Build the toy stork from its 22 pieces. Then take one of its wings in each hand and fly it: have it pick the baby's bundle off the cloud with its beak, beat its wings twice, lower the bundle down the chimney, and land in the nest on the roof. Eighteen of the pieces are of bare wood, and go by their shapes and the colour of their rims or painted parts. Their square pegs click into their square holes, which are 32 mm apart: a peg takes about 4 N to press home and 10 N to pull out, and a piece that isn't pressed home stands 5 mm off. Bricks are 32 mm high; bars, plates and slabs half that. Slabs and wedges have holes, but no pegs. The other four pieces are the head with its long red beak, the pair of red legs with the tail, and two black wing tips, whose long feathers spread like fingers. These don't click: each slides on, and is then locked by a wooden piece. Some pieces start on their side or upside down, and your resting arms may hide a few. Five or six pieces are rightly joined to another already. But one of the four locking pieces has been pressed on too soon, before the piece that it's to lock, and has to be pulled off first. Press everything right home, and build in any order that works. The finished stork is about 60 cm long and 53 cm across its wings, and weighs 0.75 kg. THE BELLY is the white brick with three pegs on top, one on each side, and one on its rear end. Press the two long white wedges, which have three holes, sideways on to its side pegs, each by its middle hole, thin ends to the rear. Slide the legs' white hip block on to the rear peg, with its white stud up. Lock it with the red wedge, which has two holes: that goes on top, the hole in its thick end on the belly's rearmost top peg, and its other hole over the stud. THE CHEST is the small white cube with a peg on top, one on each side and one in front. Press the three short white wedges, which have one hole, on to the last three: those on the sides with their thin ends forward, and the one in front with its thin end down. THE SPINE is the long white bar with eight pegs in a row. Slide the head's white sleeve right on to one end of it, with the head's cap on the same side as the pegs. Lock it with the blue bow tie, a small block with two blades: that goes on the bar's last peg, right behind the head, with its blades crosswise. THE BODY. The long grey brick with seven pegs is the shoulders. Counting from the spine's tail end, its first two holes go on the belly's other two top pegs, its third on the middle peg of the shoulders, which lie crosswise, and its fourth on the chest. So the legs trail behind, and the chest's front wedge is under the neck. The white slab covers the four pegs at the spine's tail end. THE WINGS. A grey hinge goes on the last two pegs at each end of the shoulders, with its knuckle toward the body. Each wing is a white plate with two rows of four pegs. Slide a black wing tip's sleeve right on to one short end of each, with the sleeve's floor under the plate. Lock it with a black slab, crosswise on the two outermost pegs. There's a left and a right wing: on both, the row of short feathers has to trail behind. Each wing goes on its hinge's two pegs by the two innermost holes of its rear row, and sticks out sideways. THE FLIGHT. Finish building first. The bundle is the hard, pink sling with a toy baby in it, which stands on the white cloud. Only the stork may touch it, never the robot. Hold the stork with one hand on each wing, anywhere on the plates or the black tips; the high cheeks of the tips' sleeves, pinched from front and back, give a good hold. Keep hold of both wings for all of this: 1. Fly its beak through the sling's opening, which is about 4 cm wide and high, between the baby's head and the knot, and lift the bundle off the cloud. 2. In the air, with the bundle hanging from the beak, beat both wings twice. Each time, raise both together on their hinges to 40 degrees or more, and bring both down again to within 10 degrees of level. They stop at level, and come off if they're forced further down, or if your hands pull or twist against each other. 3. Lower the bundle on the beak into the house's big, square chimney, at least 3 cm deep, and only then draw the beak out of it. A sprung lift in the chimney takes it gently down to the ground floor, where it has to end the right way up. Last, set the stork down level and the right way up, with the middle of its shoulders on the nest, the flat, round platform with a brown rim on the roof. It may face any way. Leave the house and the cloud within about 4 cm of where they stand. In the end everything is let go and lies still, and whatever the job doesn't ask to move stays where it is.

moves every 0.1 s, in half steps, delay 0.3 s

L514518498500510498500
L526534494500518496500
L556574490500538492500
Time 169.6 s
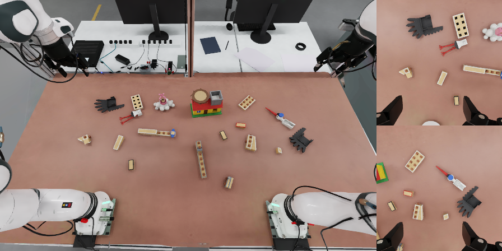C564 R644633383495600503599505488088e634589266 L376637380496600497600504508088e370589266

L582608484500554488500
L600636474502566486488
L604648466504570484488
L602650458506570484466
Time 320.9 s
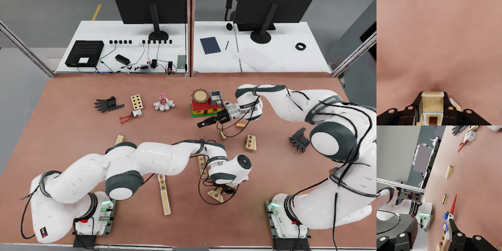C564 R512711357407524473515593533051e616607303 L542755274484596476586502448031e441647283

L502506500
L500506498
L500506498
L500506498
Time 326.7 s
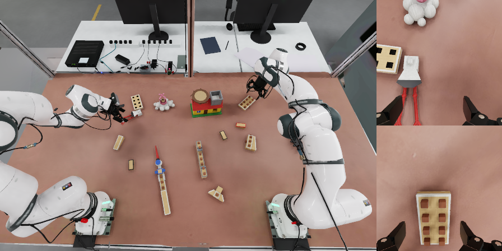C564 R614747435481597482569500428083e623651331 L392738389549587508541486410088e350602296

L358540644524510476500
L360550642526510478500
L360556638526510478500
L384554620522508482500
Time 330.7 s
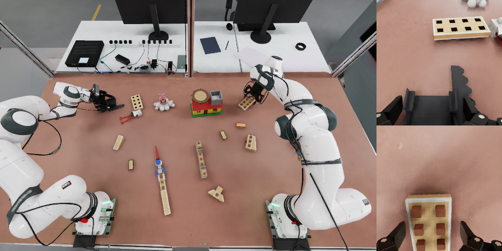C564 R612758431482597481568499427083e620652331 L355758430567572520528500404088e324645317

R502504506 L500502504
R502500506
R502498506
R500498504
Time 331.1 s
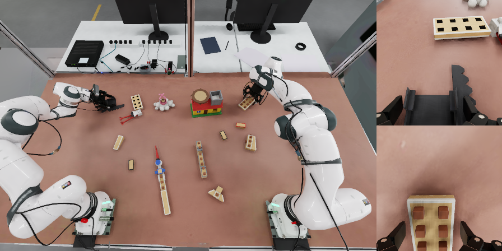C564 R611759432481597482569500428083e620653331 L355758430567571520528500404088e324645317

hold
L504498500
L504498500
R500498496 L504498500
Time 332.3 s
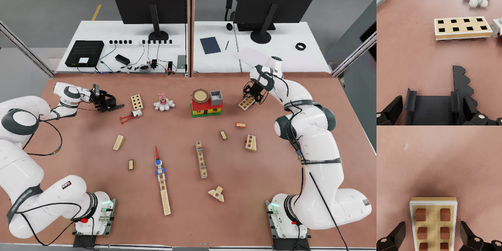C564 R611759432481597482569501428083e621654332 L355758431567571520528500404088e324646317

R502498500498500500460 L500500498500500500460
R502498500500500500460 L500500498500500500460
R504502502500500498460 L500500498500500500460
R502504502500500498460 L500500498500500500460
R502504502500500498460 L500500498500500500460
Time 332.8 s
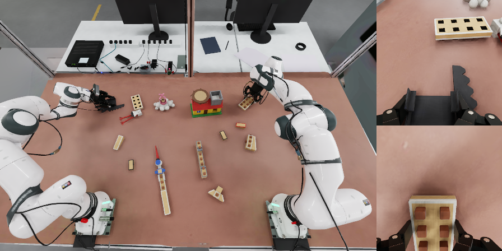C564 R611759432480596481569500428064e621654332 L355758431567571520529500404071e324646317

R502502502500500498460
hold
hold
hold
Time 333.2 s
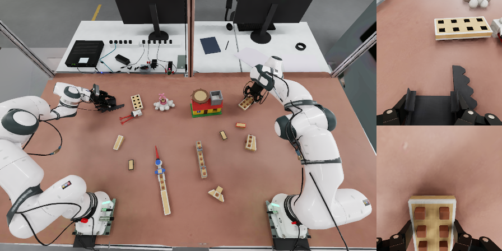C564 R611759432480596481569500428063e621654332 L355758431567571520529500404071e324646317

hold
L500486498
L500472500
L504442492
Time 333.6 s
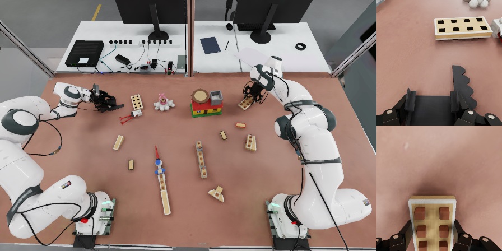C564 R611759432480596481569500428063e621654332 L355758431567571520529500404071e324646317

L506414484
R502490500 L528394450498498502490
R502478500502500500490 L550384416498496502490
R496446496 L582392382496494504490
R488414490 L602406360496492508490
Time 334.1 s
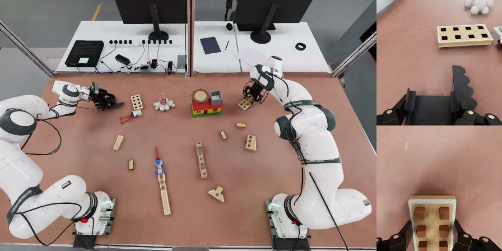C564 R611759432481596481569500428063e621654332 L357752432568570522529501404071e324642315

R460384468502504500490 L618424348496492510490
R434366440 L624438346496492512490
R402366406498508502490 L626448348496494512490
R382374380496508502490 L622454356498494512490
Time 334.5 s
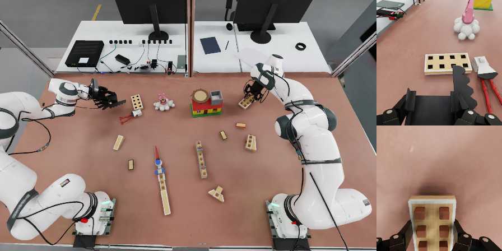C564 R611755434481597483569501428063e621651331 L370735423569568525533501406071e326626307

R372388364496510502490 L620458364500494514490
R372402356498510502490 L618460372502494514490
R374416352500512502490 L620466378502496514490
R376424352500512502490 L620468384502496514490
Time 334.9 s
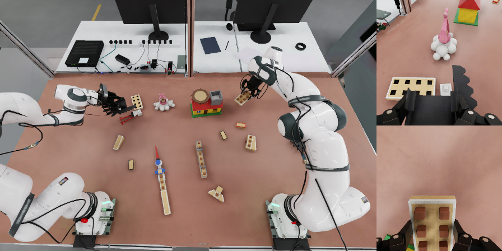C564 R596737428479596484566502425063e615636324 L393726404568569526537499407071e334609296

R376432350500512502490 L622474390502496514490
R376436350500512502490 L624476398504494514490
R374444352500512502490 L628480404504494514490
R372450352500510504490 L632480410504496512490e570478476
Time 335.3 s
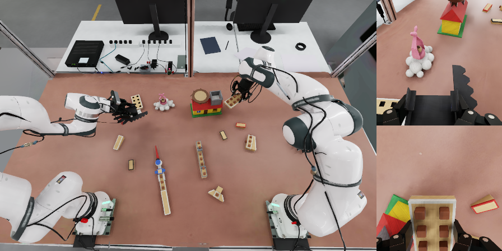C564 R575724412478596485562502421063e608619311 L416719387566569528541499409071e345599287

R368460352500510504490 L638480418504496508490e566486496
R368466354502510504490 L644480424506496506490
R370480356502510504490 L654480430506496506490
R372490356502510504490 L642478450508498506490
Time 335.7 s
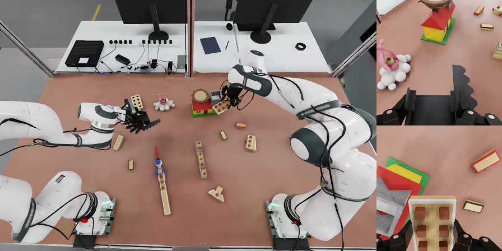C564 R554717395476596485556502417063e604609299 L438716371562572531544500410071e355594282

R418496390502508502490 L614470478512496506490
R430504402502506502490 L598462498516496506490
R468502434 L590460502516496502490
R456504430500504502490 L616464488514496500490
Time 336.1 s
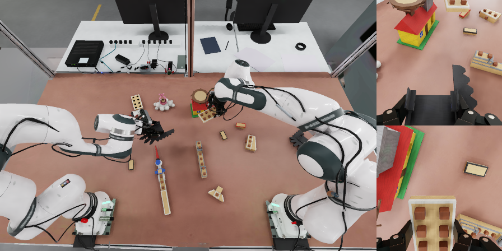C564 R531714378474596487552502414063e601604290 L459717355561574528546496411071e368593282

R460498436 L638474480510498500490
R458496438 L660480476510498500490e612528502
R472494450 L660482488508498500490e612534506
R488494462 L658488500506500500490e612538512
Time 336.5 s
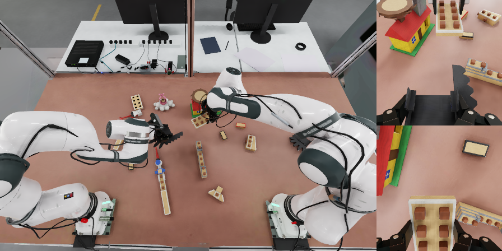C564 R522716371474596488549502413063e599603287 L471716350558575533548501412071e381593278

R502494472 L638492512506500500490e600538516
R508494476 L616496522506502500490e586536518
R508494476 L580496528506502502490
R508494476 L544496532
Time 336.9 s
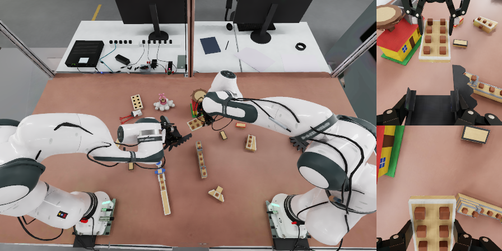C564 R517716367473596487549502413063e598603286 L485714347558574534550501413071e391595278

R508494476 L520488534
R506496482 L512482532506498498490
R504498490 L512478526506500498490
L516478522506500496490
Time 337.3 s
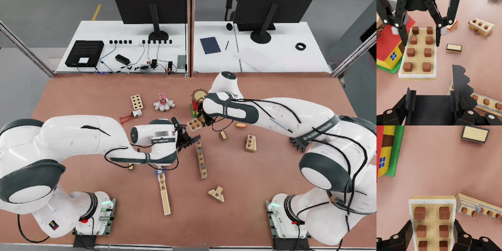C564 R517716366473596488549503413063e599602285 L496716346557575534549502413071e399598280

R500504502 L516480514
R498506506 L512488508
R498504506 L506494502
R498504506 L502500500
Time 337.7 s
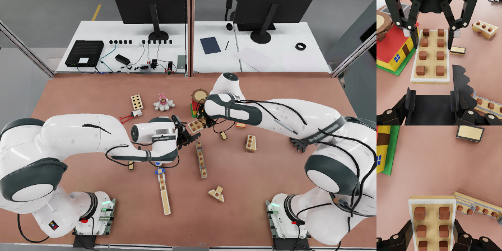C564 R518715363472595488549503413063e601601284 L496715350557574535550503413071e400599280

R498504506
R498504506
R498504506
R496504506
